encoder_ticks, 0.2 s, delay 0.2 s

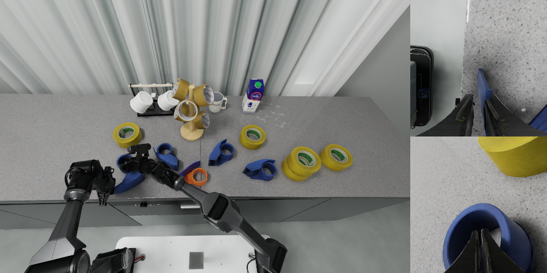R joints 58 143 -131 7 18 35, 373 309 60, 47 77 -43, 51 -64 -58, 0. L joints 9 79 -59 3 69 -87, 235 348 58, 6 10 -99, 99 12 7, 11. Camera 0 1 783, 57 -5 -82, -2 -100 4
2709,3675,557,2125,2254,2443,0,2151,2946,1374,2079,2836,1054,11

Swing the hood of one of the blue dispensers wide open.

2709,3681,546,2122,2273,2446,0,2150,2947,1375,2080,2835,1053,30
